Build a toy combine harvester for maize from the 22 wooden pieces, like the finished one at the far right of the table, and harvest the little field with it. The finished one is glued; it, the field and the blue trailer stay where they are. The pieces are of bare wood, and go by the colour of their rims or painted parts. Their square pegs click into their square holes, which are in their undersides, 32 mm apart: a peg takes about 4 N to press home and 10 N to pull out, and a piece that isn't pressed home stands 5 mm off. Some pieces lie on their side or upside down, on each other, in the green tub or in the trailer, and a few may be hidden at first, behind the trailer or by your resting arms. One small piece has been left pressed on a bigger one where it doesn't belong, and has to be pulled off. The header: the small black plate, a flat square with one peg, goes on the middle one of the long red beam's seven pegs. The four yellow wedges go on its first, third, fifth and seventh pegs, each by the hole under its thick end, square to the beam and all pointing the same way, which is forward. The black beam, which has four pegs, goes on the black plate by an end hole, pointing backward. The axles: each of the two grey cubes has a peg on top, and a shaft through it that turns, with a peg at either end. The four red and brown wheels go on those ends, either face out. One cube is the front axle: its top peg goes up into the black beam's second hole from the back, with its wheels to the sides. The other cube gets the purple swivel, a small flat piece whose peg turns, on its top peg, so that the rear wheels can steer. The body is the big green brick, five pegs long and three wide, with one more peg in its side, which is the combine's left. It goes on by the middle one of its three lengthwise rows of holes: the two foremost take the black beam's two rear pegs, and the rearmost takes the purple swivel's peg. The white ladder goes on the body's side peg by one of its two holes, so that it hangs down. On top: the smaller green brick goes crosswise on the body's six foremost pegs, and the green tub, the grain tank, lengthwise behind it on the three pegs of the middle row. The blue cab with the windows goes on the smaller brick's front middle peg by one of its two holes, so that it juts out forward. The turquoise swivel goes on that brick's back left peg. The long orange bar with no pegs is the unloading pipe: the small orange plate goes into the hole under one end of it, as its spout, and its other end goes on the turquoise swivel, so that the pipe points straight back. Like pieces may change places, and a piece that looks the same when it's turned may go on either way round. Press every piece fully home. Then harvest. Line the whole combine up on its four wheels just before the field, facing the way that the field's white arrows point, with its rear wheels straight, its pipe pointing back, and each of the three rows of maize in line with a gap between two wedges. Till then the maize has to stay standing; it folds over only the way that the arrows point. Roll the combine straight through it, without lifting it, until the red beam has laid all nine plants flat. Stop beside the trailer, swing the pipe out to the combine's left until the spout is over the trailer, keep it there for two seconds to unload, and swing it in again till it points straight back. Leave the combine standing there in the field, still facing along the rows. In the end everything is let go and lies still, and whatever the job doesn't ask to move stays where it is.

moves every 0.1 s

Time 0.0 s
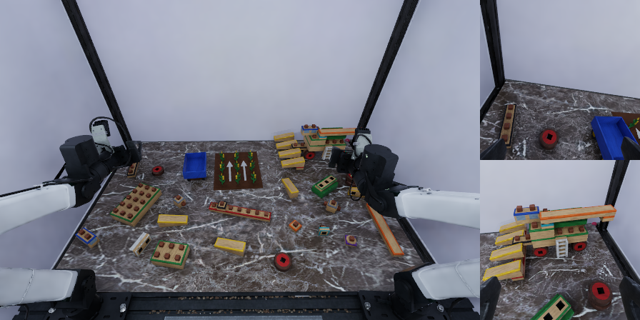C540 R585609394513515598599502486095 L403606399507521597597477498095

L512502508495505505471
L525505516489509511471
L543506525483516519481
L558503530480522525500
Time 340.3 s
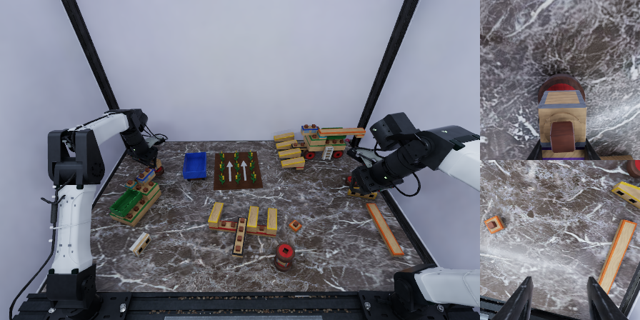C540 R580616357490591540597500526043 L404649421507598516591501458031

hold
L499502500
L499504500
L499504500
L499504500
L499504500
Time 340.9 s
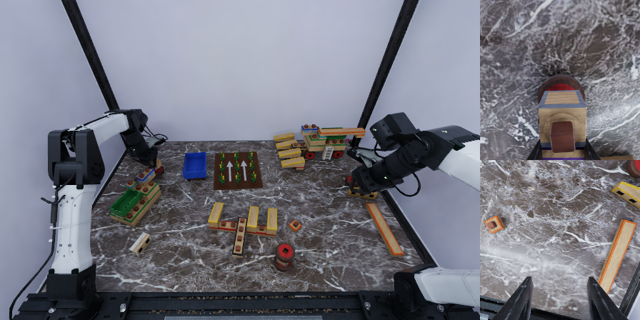C540 R580616357490591540597500526043 L404650421507598516591501457031

L499504500
L499503500
L499503500
L499502500
L499502500
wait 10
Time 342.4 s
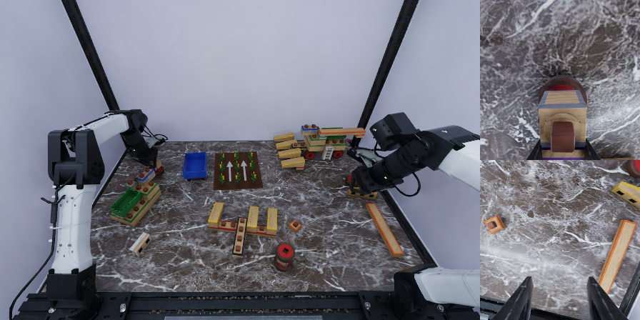C540 R580616357490591540597500526043 L404650421507598517591501458031

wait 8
L500492499
L500483500500500500490
L500484500
L500484499
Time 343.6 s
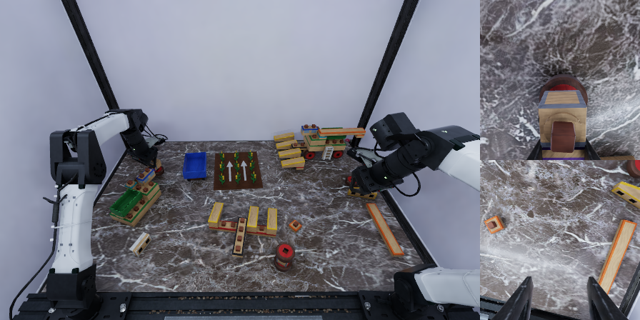C540 R580616357490591540597500526043 L404650421506599515591500458030

L502487499501498500490
L503489499501495500490
L503490500502495500490
L503491501502496500490
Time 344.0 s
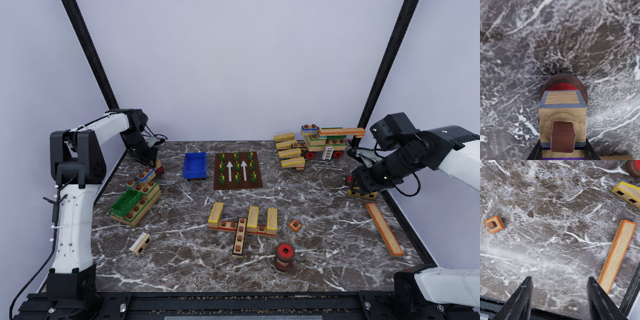C540 R580616357490591540597500526043 L404650421506599514592500460031

L502491500502497499490
L502491499
L502491499
L503491499
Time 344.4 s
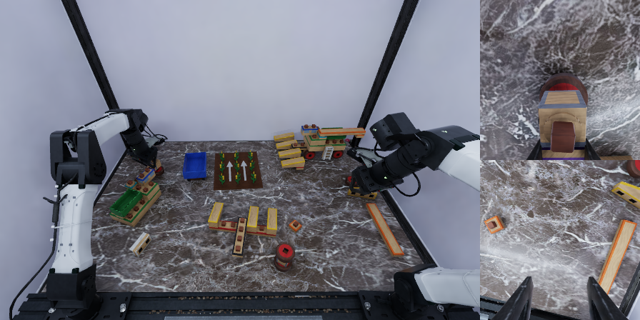C540 R580616357490591540597500526043 L404650421506599514592500460031

L503491499
L502491499
L501491499
L501491499
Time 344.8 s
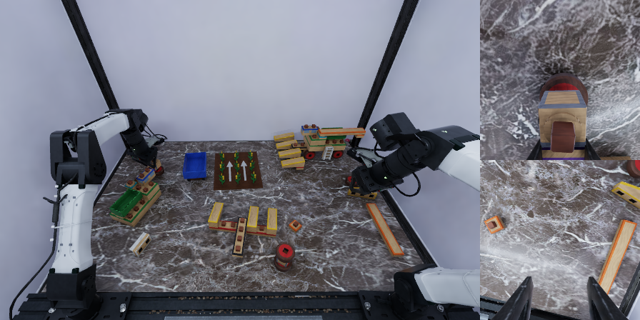C540 R580616357490591540597500526043 L404650421506599514593500462031

L501491499
L501492499
L501492500
L501492501
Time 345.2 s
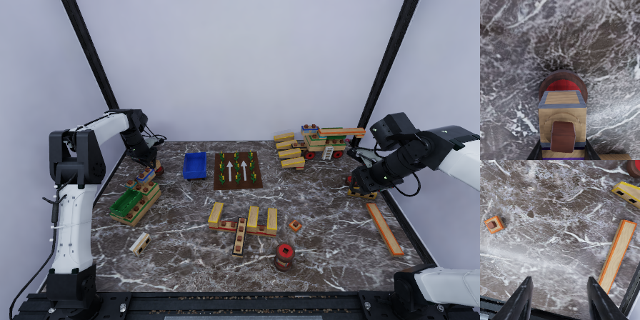C540 R580616357490591540597500526043 L404650420506599514593500463031

L501492502
L501493503
L501495503
L501498503
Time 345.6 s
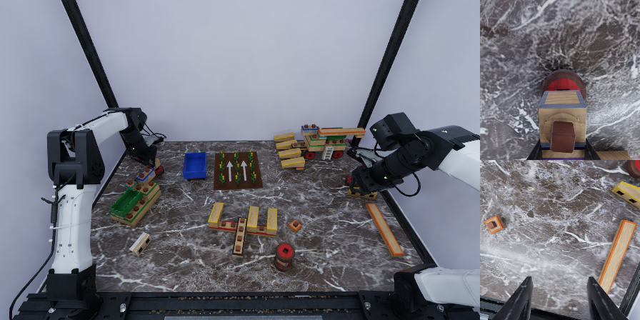C540 R580616357490591540597500526043 L404648420506599515593500463031

L501499502
L501499502
L501499502
L501499502
L501499502
L501500502
L501500502
L501499502
L501499502
L502501502501499500490
L502504502501497500490
L502504502500497500490
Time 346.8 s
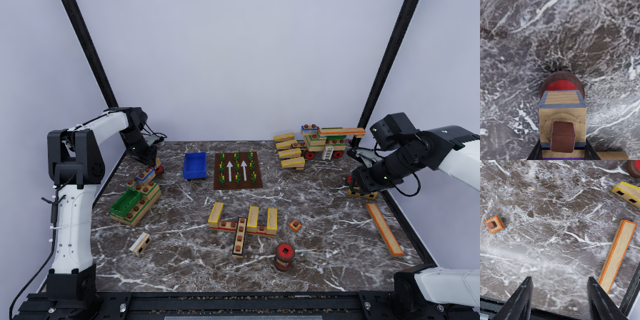C540 R580616357490591540597500526043 L404648421506599515593500462031

L501504502500497500490
L499504501
L499504501
L498504501
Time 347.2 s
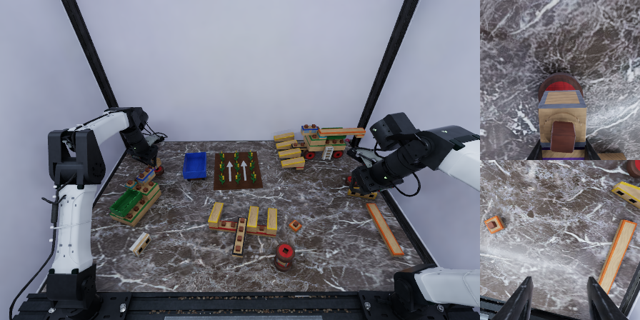C540 R580616357490591540597500526043 L405648421506599516593500463031

L498504501
L499504501
L499504501
L499504501
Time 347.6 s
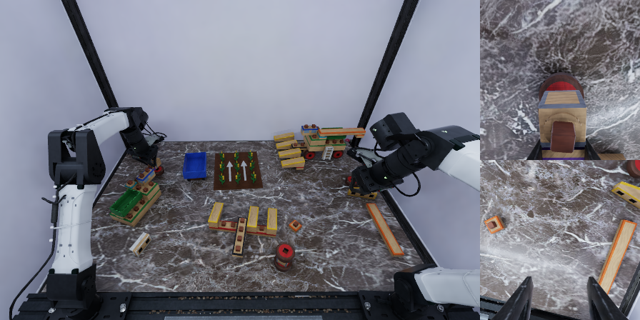C540 R580616357490591540597500526043 L405648421506599516594500465031

L499504500
L499504500
L499504499
L499504499
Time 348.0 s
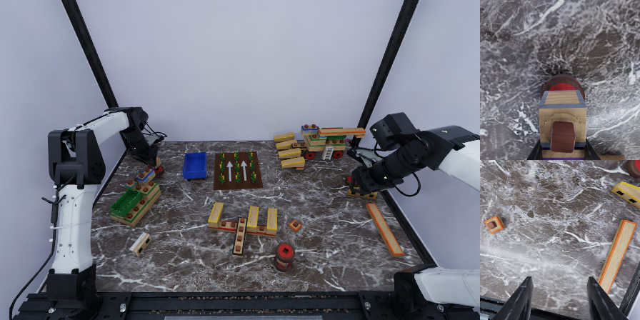C540 R580616357490591540597500526043 L405648421506598517594501465031

L500504498
L500504498
L500504498
L500504498
L500504498
L499504498
L500504498
L500504498
L500503498
L500503499
L500502499
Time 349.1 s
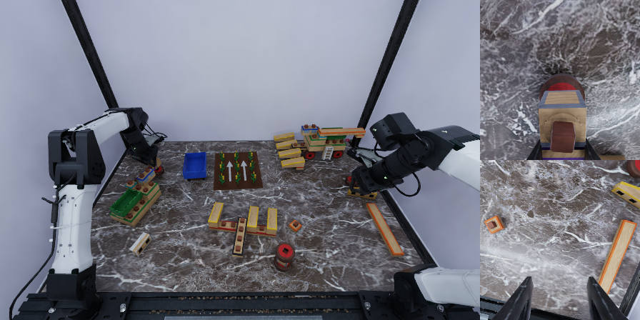C540 R580616357490591540597500526043 L405648421506599516594500465031

hold
L500504500
L500505500
L500505500
L500503500
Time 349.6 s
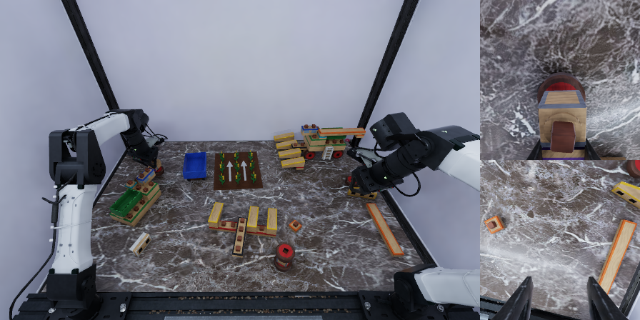C540 R580616357490591540597500526043 L405650421506599515594500465031

hold
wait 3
L499501501
L500502501
hold
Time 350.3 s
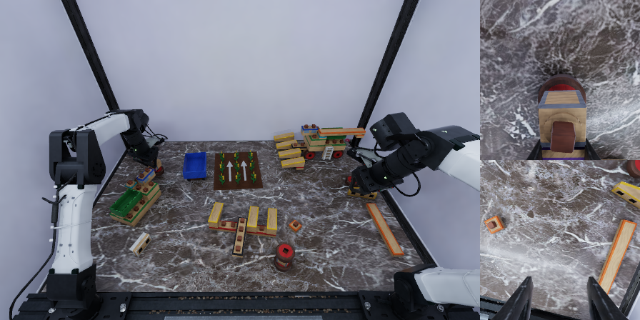C540 R580616357490591540597500526043 L405650421506599516594500465031

L500502500
hold
hold
hold
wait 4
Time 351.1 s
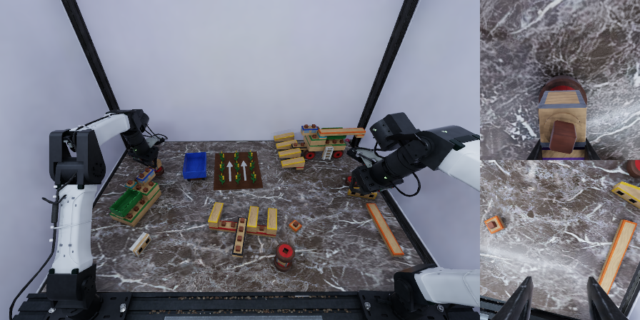C540 R580616357490591540597500526043 L405650421505598516594501465031

L500502499
L500501498
L500501498
L500501498
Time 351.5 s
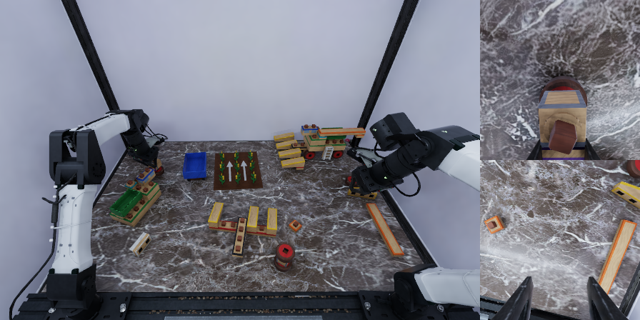C540 R580616357490591540597500526043 L405650422505598517594501465031

L500501498
L500501498
L500501498
L500501498
L500501498
L500501498
L500501498
L500501498
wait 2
L500492500
L500484500
L499484501
L500484502
L501486504503496500490
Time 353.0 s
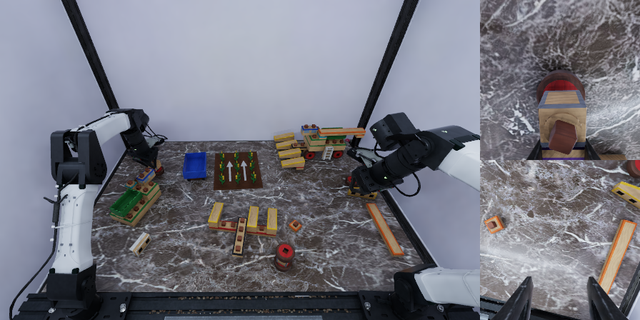C540 R580616357490591540597500526043 L404650420505599513594500465031

L502488505504493500490
L502489504503489500490
L502490503503486501490
L501491503503489501490
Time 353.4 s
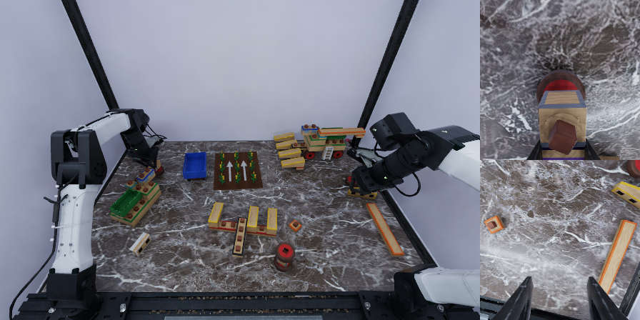C540 R580616357490591540597500526043 L405650420505599513596498473030

L501492503503493501490
L501492502503496501490
L501492502503497502490
L501492503503498502490
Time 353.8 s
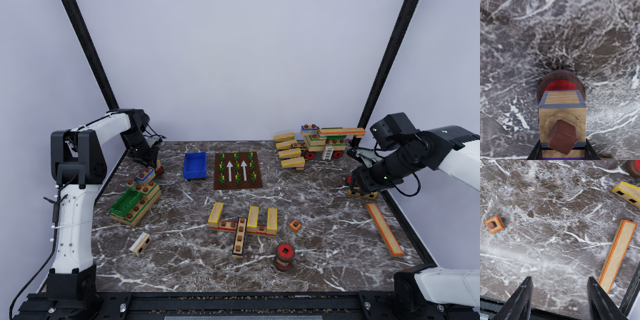C540 R580616357490591540597500526043 L405650420505599513597498477031

L501492502503499502490
L501492503503499502490
L501492502503499502490
L500492503
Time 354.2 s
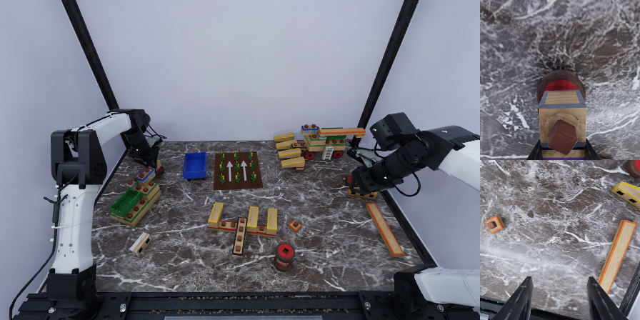C540 R580616357490591540597500526043 L405650420504599513597499477031

L500492503
L500492503
L500492503
L500493503
L500493502
L500493502
L500493502
L500493502
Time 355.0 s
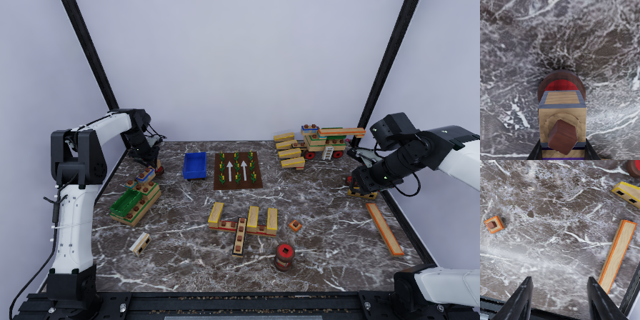C540 R580616357490591540597500526043 L405649420503599514597500478031

L500495502
L500496502
L500499502
hold
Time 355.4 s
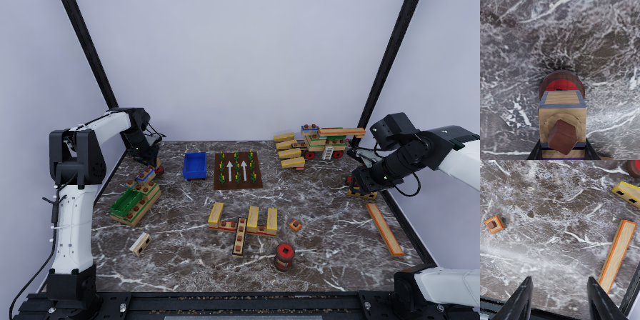C540 R580616357490591540597500526043 L405648420503599515597500478031

hold
L500501502500496500490
L501502502500492500490
L502503502501488500490
L503503503501486500490
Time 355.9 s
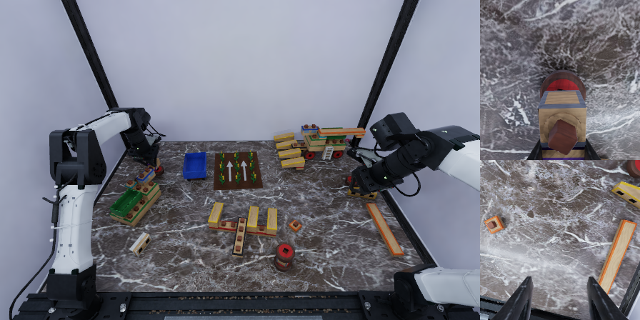C540 R580616357490591540597500526043 L405648420503599515598500483030

L503503503501489500490
L502503502500492500490
L500503501500496500490
L499503501
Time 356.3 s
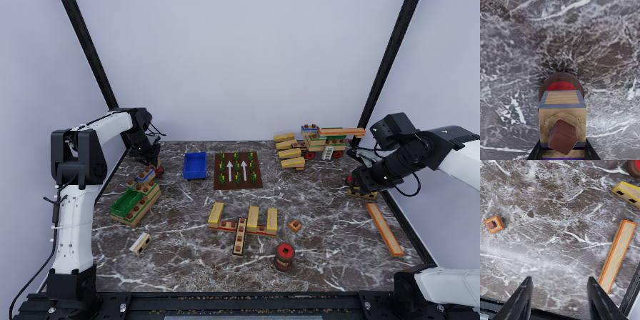C540 R580616357490591540597500526043 L406648420502599516600500491031

L500503501
L500503501
L500503501
L500503501
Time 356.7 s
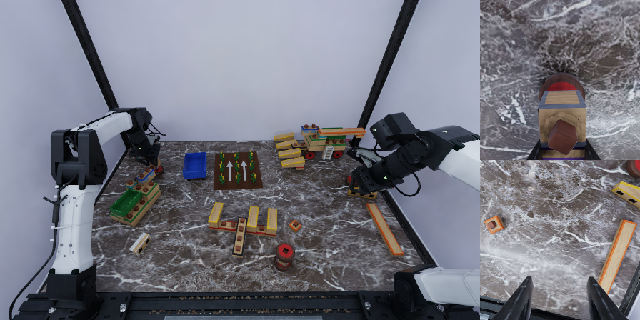C540 R580616357490591540597500526043 L406648421501599516600500492031

L500503500
L500503500
L500503499
L500503499
L500503499
L500503499
L500503499
L500503499
L500503499
L500503499
L500503499
L500503499
